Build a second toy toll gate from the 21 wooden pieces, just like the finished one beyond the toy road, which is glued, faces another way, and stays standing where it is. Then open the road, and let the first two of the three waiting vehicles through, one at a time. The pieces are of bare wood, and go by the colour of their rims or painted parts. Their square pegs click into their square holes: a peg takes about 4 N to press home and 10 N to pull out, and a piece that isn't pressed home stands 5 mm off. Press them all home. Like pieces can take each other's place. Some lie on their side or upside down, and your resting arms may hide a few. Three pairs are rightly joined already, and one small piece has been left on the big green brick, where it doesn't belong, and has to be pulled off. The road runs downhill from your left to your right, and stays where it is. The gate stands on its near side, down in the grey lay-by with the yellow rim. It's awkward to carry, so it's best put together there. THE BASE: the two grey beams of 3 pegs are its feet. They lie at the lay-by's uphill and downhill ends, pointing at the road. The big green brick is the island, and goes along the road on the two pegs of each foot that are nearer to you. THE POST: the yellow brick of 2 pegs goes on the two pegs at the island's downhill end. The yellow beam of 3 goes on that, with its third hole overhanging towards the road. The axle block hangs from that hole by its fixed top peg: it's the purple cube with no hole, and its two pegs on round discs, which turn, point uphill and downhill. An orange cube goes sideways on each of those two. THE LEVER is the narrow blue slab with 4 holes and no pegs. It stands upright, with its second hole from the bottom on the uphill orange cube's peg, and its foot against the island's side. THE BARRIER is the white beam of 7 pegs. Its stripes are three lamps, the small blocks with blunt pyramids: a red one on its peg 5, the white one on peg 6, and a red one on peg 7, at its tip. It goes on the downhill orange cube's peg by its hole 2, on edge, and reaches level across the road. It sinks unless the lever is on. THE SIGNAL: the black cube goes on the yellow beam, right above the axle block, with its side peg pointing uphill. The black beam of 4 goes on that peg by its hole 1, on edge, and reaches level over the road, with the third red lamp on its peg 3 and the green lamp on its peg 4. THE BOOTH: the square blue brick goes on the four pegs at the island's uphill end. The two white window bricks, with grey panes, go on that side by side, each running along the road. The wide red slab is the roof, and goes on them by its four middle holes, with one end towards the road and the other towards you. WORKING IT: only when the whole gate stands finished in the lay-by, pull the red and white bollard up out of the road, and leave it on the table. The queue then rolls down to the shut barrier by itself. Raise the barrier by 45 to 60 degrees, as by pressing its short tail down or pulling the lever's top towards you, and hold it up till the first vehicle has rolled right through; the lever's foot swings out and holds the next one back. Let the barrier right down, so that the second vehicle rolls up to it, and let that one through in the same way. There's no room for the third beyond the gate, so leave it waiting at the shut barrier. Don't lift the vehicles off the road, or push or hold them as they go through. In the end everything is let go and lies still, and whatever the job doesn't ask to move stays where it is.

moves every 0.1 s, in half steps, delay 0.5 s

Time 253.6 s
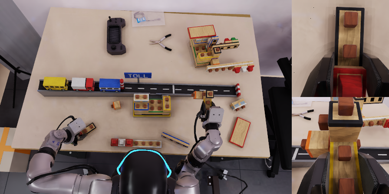C570 R561709323503526596600501497031e538722254 L428744296540587530561499421031e416674249

hold
hold
hold
R484494500498488503490 L511472502504504500490
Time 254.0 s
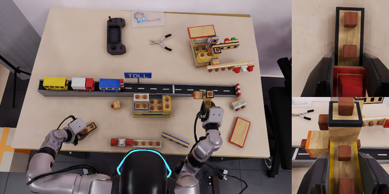C570 R561709323503526596600501497031e539722254 L429744297540587530560500420031e416673249

R467486502493476508490 L520444505511510502490
R465486501493476508490 L525446505509510501490
R463490500494474510490 L537450508513512498490
R463492500493474512490 L542446510514516499490
R465488501494472510490 L547434515519520499490
R459490499490470513490 L556438516523522500490
R457490498490468513490 L559440518525524501490
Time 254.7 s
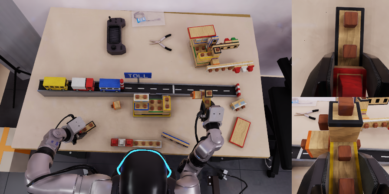C570 R558707323494528596600502506031e542721256 L430736298539586533557505418031e417668248

R465492501491474511490 L550456513521520500490
R463492500490472513490 L551458515521522500490
R459486499490468513490 L556456516524524502490
R469488498491474511490 L545464514520520502490
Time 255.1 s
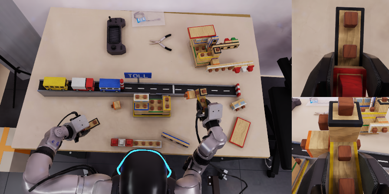C570 R552704323477530593597507522031e547718258 L437726300542583537548515414031e419661247

R466490499491472511490 L547464515521522503490
R462486499490468513490 L554460519526524503490
R470488499491476511490 L542470515521518503490
R469488498491474511490 L545468514521520503490
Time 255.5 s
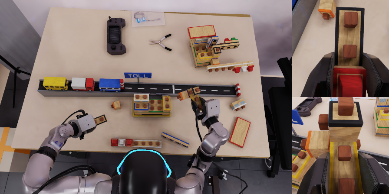C570 R545701323459533585591513538031e551714261 L446717303547577542537527411031e421657246

R463484497490468513490 L553462516526524503490e486526504
R470486499494476510490 L542470515520520502490e486526504
R469486498493474512490e518474508 L541474512519520504490
R462480499492468514490e519468511 L544478511519520506490
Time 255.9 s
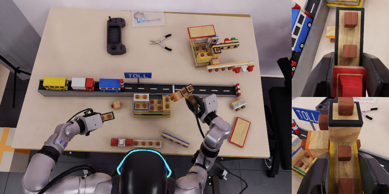C570 R539698323444534575583519553031e554710264 L454711305552572546524539411031e421657245

R469480498493474512490 L541472512520518505490
R466482499492472514490 L542466515522520506490
R464480498492470514490 L549460519525524505490
R473480498493476512490 L539466516521518503490
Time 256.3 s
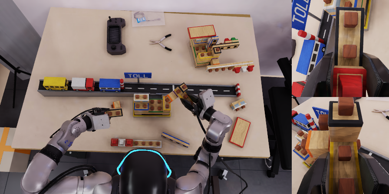C570 R533697323432534565573525563031e555706266 L462705308556567548513550415031e419660246

R489490498496488507490 L536466518524516507490
R500494500e514490492 L546462520527520506490
R502490501e514492492 L539466516523518504490
R498490499501500505490 L534472517522516506490
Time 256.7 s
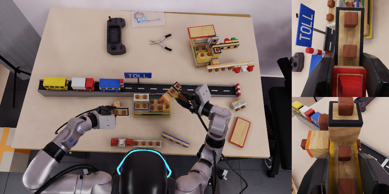C570 R526693323419533549558532575031e557701268 L471700310563561548501561421031e418666250

R500492500500500507490 L544468520524520507490
R506494501 L538470517520516505490
R504496500 L536476518520516505490
L545472521525520505490
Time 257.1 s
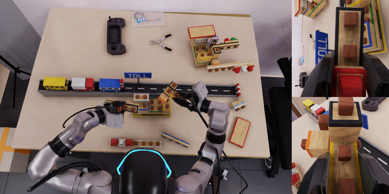C570 R525693323417533544554534577031e558699269 L480693312569555548491572431031e418673258

L565460523532528505490
Re511494493 L564464525533528507490
Re511494493 L538482517520516505490
L536488518519514504490
